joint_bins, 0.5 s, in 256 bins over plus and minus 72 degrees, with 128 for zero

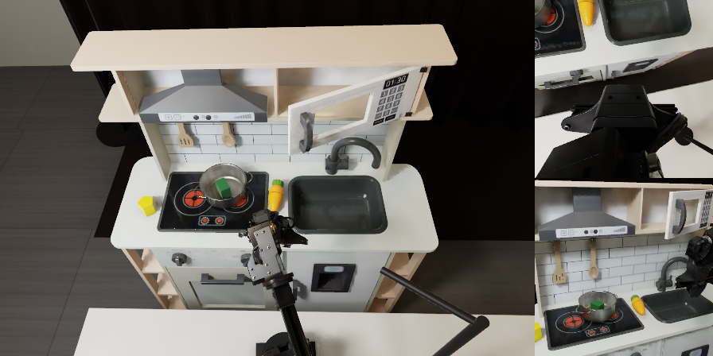R joints 18 -42 19 -19 94 26, 156 -4 182, 38 -23 -89, -24 -96 14, 0. Camera -199 8 831, 62 2 -79, -1 -100 -4

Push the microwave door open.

155 144 115 89 128 168 0
